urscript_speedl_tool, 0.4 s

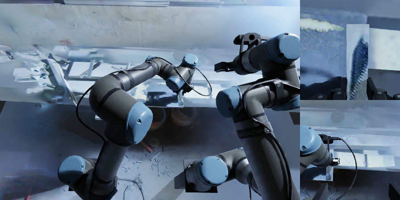R 328 598 462, -1 88 48, 100 1 1, 87. L 193 975 567, 0 100 0, 100 0 1, 31. Camera 1033, 0 88 47, 100 0 0

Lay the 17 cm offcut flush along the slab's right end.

speedl(in_tool([0.000, 0.000, 0.000, 0.00, 0.00, 0.00]), a=5) # right
rq_move(0) # right
speedl(in_tool([0.002, 0.000, 0.007, 0.00, 0.00, 0.00]), a=5) # left
rq_move(241) # left
